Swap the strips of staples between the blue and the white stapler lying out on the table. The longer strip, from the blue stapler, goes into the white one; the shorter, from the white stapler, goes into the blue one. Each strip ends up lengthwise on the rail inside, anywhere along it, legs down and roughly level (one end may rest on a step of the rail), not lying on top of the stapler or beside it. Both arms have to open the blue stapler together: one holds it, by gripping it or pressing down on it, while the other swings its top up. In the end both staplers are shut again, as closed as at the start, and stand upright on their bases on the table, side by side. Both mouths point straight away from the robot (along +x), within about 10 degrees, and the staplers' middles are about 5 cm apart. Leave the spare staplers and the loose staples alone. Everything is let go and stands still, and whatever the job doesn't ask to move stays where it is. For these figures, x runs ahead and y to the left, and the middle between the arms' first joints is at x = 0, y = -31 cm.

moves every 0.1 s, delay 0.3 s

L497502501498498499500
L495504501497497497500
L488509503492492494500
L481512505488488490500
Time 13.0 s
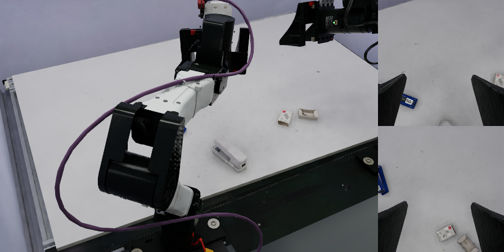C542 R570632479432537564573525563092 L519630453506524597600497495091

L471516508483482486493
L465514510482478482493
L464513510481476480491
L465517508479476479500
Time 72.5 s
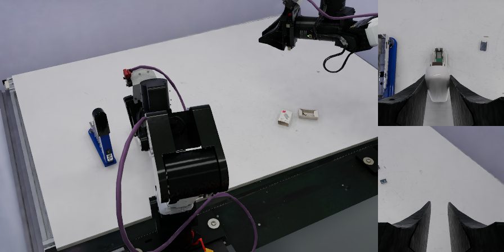C542 R558637496413518545544488589025 L473668441462535586591498541028

R503520477476496499500 L488502495499495503490
R498516478483495498500 L489502495499495503490
R499510485489496499500 L489502495499495503490
R499507488491497499500 L488502495499495503490
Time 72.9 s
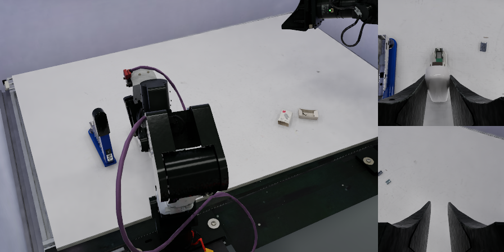C542 R569636501417531547553518583025 L473668441462535586591498541028

R499505489493497499500 L488502495499495503490
R499505490493498499500 L489502495499495503490
R499504490493498499500 L489502495499495503490
R499504491493498499500 L488502495499495503490
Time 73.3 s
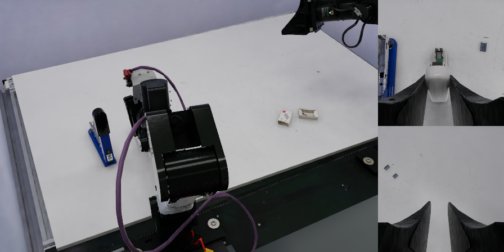C542 R569637500417533545553521582025 L473668441462535586591498541028

R499504491494498499500 L488502495499495503490
R499503492494498499500 L489502495499495503490
R499503492494498500500 L489502495499495503490
R499503492494498500500 L488502495499495503490
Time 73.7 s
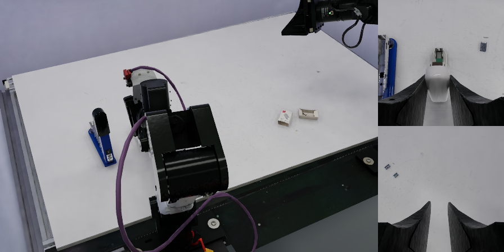C542 R569638499417534544553522582025 L473668441462535586591498541028

R499503492494498500500 L488502495499495503490
R499503492494498499500 L489502495499495503490
R499503492494498499500 L489502495499495503490
R499502493495498499500 L489502495499495503490
R499501494496498500500 L488502495499495503490
R499500494497498500500 L488502495499495503490
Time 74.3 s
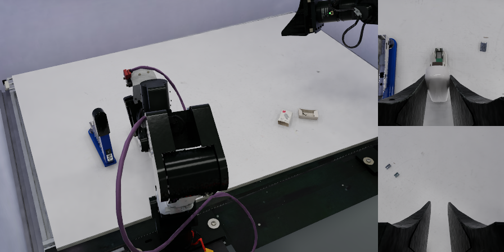C542 R569638499417534544553523582025 L473668441462535586591498541028

R499500495497498500500 L489502496499495503490
R499500495497498500500 L490502496499496502490
R499500495497498500500 L491502496499496502490
R499500495497498500500 L491502496498496502490
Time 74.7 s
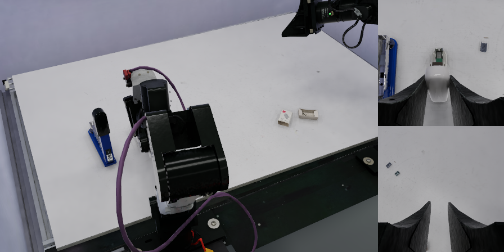C542 R569638499417535543552524582025 L472668441462534586591498541028

R499500495497498500500 L491502496498496502490
R499500495497498500500 L491502496498496502490
R499500496497499500500 L491502496498496502490
R500499497 L491502496498496502490
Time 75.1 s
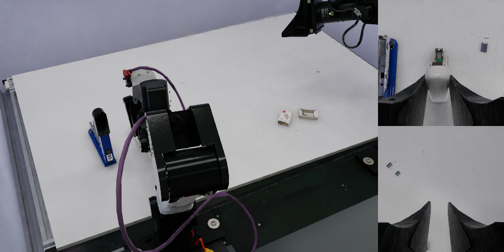C542 R569638498417535543552524582025 L472668441462534586591498541028

L491502496498496502490
L491502496498496502490
L492502496499496502490
R500498500 L495502497499497502490
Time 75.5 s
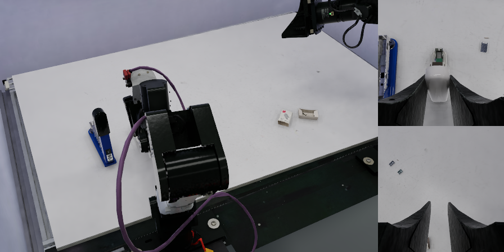C542 R569639497416536541551526582025 L472668441462534586591498541028

R500498500 L496502498
L497502498
L497502498
L497502498
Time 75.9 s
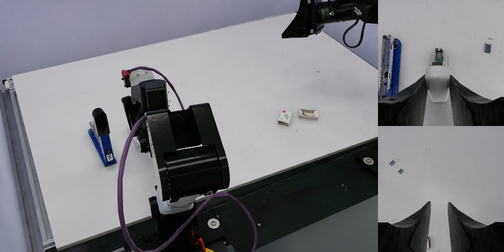C542 R569639497416536541551526582025 L471668440460534585590499543028

L498502498
L502501500500501500508
L507500502501503498500
L506500502501503498539
L506500502501502499538
L505500501500502499529
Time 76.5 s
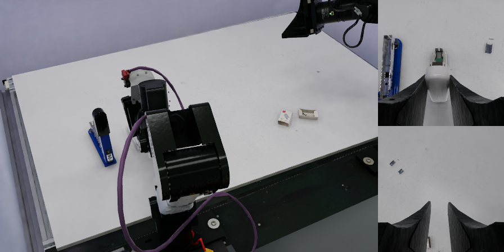C542 R569639497416536541551526582025 L471668440460534585590500543028

L505500501
L505500502
L505499502
L505498502
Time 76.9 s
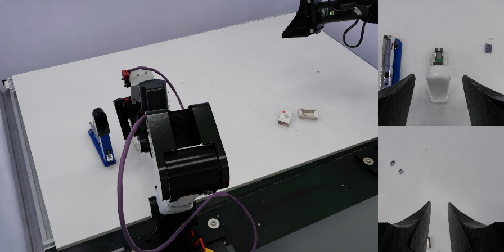C542 R569639497416536541551526582025 L471668440460535585590500543065

L506495500
L507493498
L509484493
L512476488503502499500
L520471486502504499500
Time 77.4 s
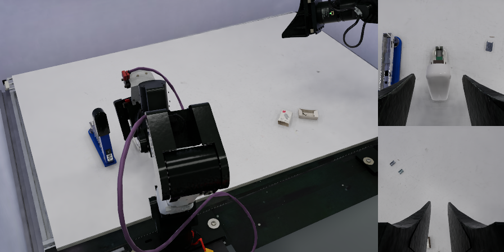C542 R569638497416536541551526582025 L471669440460536584590500543065

L526470485501506499500
L536477492499510498500
L541481498499513498500
L540490514501514499492
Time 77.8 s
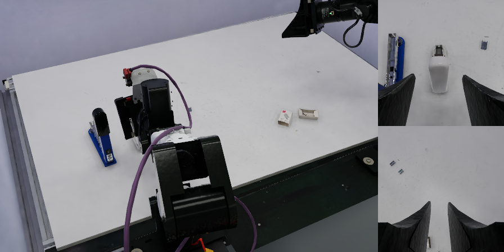C542 R569638497416536541551526582025 L474663436461533586591499541065

L537497527504514499492
L523500545509510500488
L512498560515507501494
L503494572522505501490
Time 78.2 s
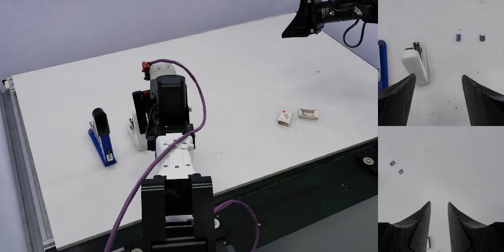C542 R569638497416536541551526582025 L487661436477535591597501525058

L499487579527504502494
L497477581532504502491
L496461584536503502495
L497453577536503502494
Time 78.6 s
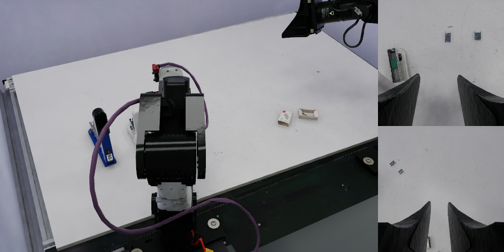C542 R569638497416536541551526582025 L489674448479540589598502522049

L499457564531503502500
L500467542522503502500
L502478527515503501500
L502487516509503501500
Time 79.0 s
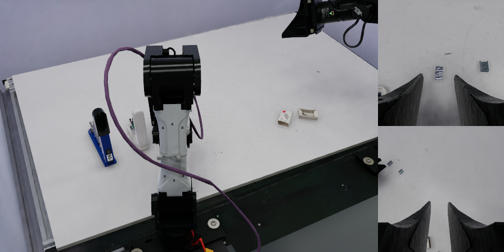C542 R569638497416536541551526582025 L486679469479524595598500521041

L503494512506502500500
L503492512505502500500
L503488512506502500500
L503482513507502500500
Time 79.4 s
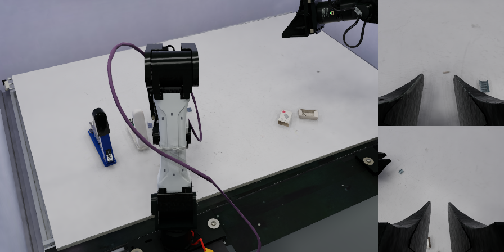C542 R569638497416536541551526582025 L486680472480520596598500521041

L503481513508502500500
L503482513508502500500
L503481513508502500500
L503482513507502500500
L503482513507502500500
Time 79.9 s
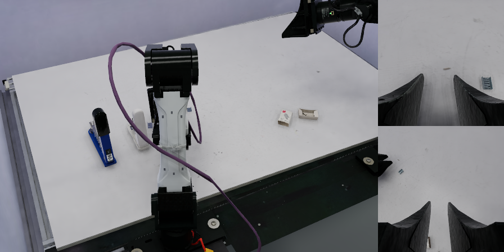C542 R569638497416536541551526582025 L486682472480521596598501521041

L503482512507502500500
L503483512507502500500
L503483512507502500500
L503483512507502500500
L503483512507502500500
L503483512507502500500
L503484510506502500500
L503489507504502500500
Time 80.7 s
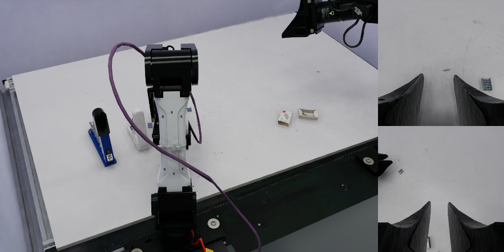C542 R569638497416536541551526582025 L486681473480520596598500521041

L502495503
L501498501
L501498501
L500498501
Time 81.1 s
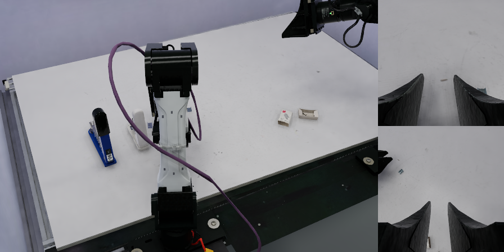C542 R569638497416536541551526582025 L486678475481515597598499519041

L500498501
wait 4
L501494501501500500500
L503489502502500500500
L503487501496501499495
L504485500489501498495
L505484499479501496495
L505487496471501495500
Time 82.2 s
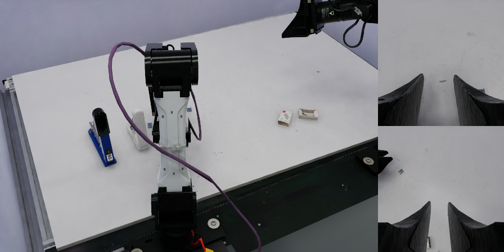C542 R569638497416536541551526582025 L486678475482515597598499518040

L505503490461501494500
L505521481452501493500
L504534473447500491500
L503536467445500491500
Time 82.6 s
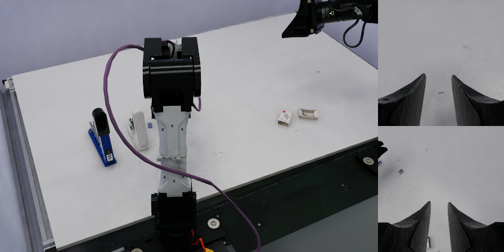C542 R569638497416536541551526582025 L487665480483523596598500517035

L502533463445499491500
L501535460445500491500
L499539453444500491500
L497537448444501491500
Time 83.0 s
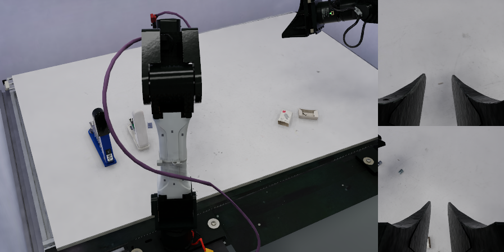C542 R569638497416536541551526582025 L487662483487558580599502515035

L492534445447502493500
L488529443450504494500
L485529442456505495500
L484527443460506496500
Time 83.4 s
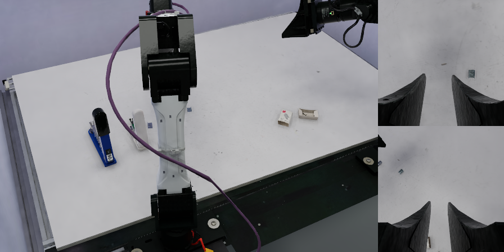C542 R569638497416536541551526582025 L484668480492586550599501515035

L487527448468505497500
L490526454474505497500
L497526462479504497500
L501525469482503497500
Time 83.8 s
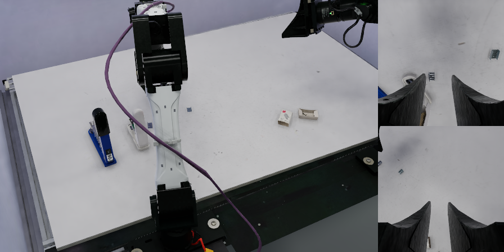C542 R569638497416536541551526582025 L477676471495598520599503511035

L504520474485502498500
L505513477487501498500
L505506479490501498500
L505502480491501499500
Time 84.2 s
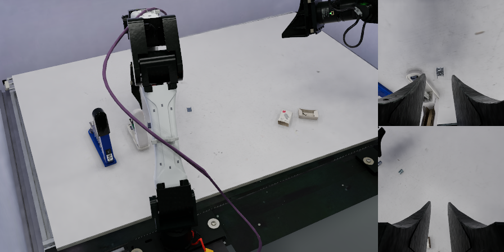C542 R569638497416536541551526582025 L475681467497599510600502509035

L505502481491501499500
L505502481491500499500
L505502481491500499500
L505502481491500499500
L505502481491500499500
L505502481491500499500
L504502482492500499500
L504502485493500499500
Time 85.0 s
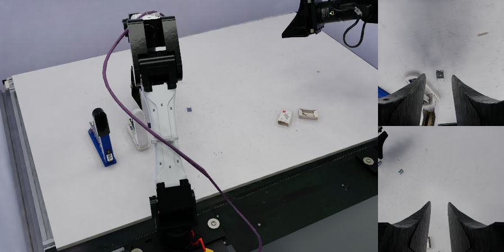C542 R569638497416536541551526582025 L475683466497600508600502508035

L503502489495500499500
L502503492496500500500
L502503494
L502503495
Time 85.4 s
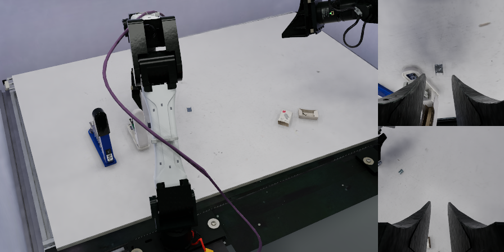C542 R569638497416536541551526582025 L476683463498600503600501508035

L502503495
L502502495
L502502495
L502502495
L502502495
L502502495
L502502495
L501502496
L501502496
L502502497
L502502498
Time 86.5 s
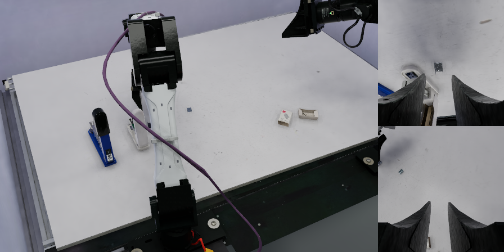C542 R569638497416536541551526582025 L476683462499600502600501508035

L502502498
L502503497
L502504497
L501506496498499499495
L501509495497499499495
L501512493496498499495
L500515491495497499500
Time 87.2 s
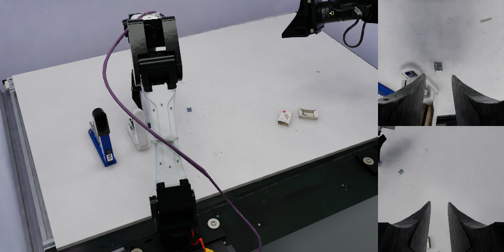C542 R569638497416536541551526582025 L476683462499600501600501508034

L500516490494497499500
L499515490494496499500
L499514490495496499500
L498512490495496499500
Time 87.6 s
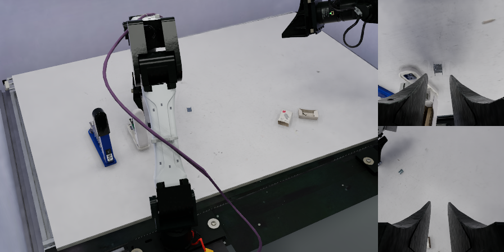C542 R569638497416536541551526582025 L476685461499600499600501508030

L498511490496496499500
L497512490495496499500
L497510490496496499500
L497508492497496500500
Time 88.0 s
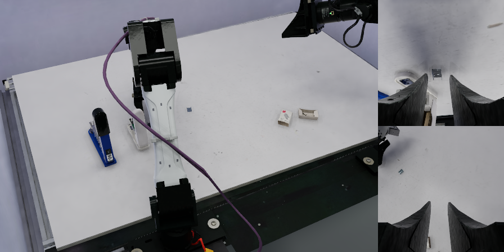C542 R569638497416536541551526582025 L476689460500600495600500509030

L497505493498496500500
L497504494498497500500
L497503495498497500500
L497503495498497500500
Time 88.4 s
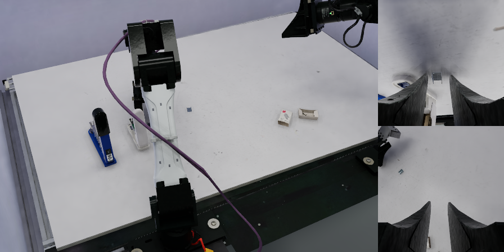C542 R569638497416536541551526582025 L477690459500600493600500510030

L497503495498497500500
L497503495499497500500
L497503496499497500500
L497503496
L497503495
L497503495
L497503495
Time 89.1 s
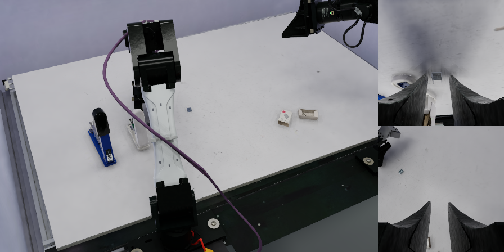C542 R569638497416536541551526582025 L476690459500600493599500511030

L497503495
L498503495
L498503495
L498503496
L498503496
L499503494
L499503492
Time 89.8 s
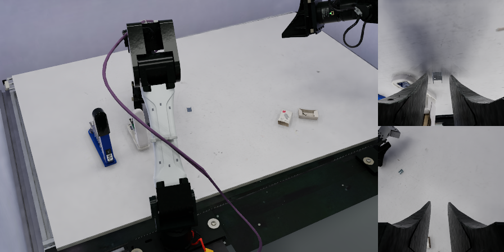C542 R569638497416536541551526582025 L476690459501600493599500512029

L499503492
L499503493
L499503495
L499503496
L499503496
L499503496
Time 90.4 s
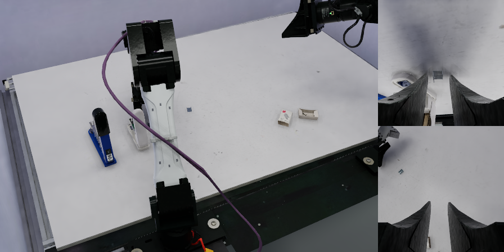C542 R569638497416536541551526582025 L476690458501600493599500512029

L499503496
L499503496
L500502498499500500495
L500500500500500500495
L500500500500500500495
L500500500500500500495
L500500500500500500495
L500500500500500500495
L500500500500500500495
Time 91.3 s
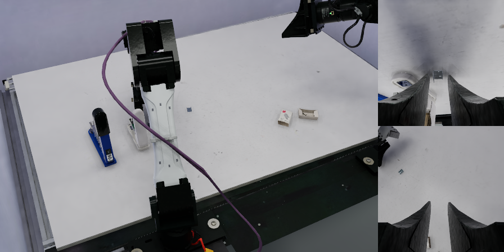C542 R569638497416536541551526582025 L476690458501600493599500512023

L500500500500500500495
L500500500500500500495
L499500500500500500495
L499500500500500500495
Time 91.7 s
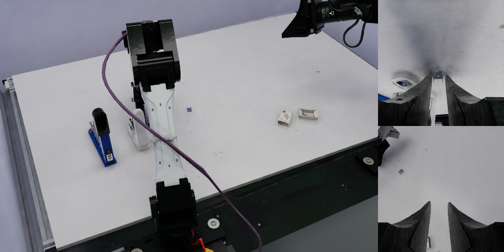C542 R569638497416536541551526582025 L476690458501600493599500512016

L499500501500500500495
L499500500500500500495
L499500501500500500495
L499500501500500500495
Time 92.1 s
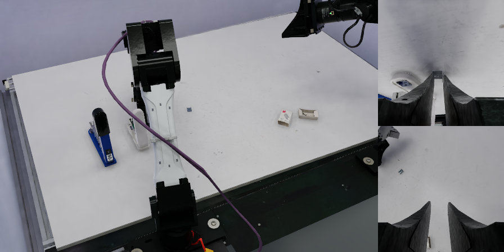C542 R569638497416536541551526582025 L476690458501600493599500512010

L499500501500500500495
L499500501500500501508
hold
hold
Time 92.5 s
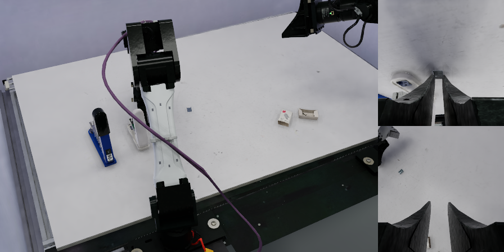C542 R569638497416536541551526582025 L476690458501600493599500512010

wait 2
L499498501501500500500
L499496502
L501492505503500501500
L503488508504500501500
L510484517505500501500
L518481526506501501500
L526481534506501501500
L530487532504501500500
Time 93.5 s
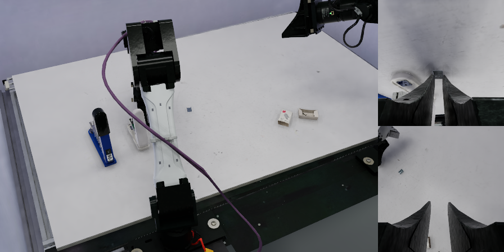C542 R569638497416536541551526582025 L476690458501600493599500513010

L529493523
L524497515
L520497512498499498500
L517495512
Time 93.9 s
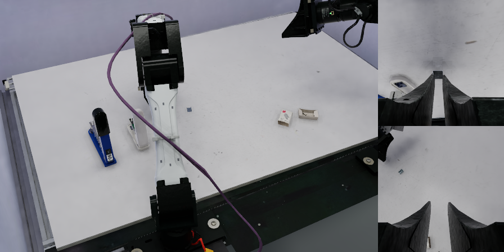C542 R569638497416536541551526582025 L481687468499600499599501512010

L515497509
L514499505499501499500
L512499502
L510501503499501499500
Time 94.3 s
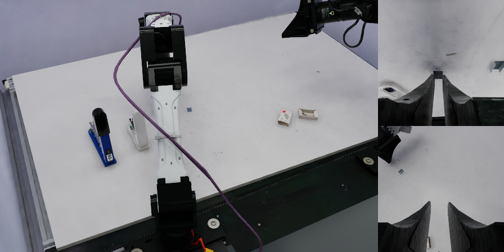C542 R569638497416536541551526582025 L485689472499600496599501513010

L509503502499501498500
L508503502499501498500
L508500503
L508500503
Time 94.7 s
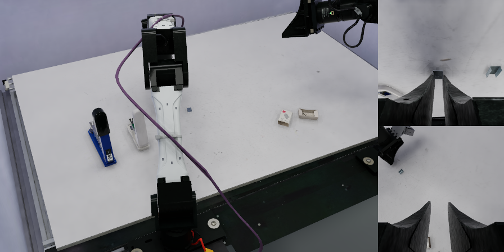C542 R569638497416536541551526582025 L486690471499600494599501513010

L507500503
L507500503
L507500503
L507500503
